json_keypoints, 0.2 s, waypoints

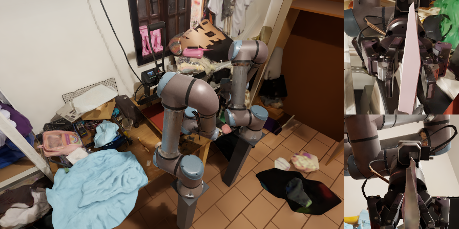R 326 -151 183, 0 94 35, 31 -34 89, 36. L 354 -116 189, 47 -76 -46, -33 33 -88, 44. Camera -302 691 1018, 56 -47 -69, -64 -76 0
{"right": {"points": [326.3, -263.3, 140.9, 317.4, -141.7, 158.5, 334.8, -160.6, 208.4]}, "left": {"points": [297.6, -24.9, 243.6, 343.3, -104.9, 160.2, 364.5, -126.2, 217.0]}}

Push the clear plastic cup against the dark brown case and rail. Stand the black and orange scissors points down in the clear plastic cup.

{"right": {"points": [332.4, -293.2, 158.7, 325.5, -169.8, 164.3, 340.5, -186.5, 220.9]}, "left": {"points": [294.1, 8.7, 251.3, 346.3, -70.6, 175.7, 358.3, -84.2, 206.8]}}
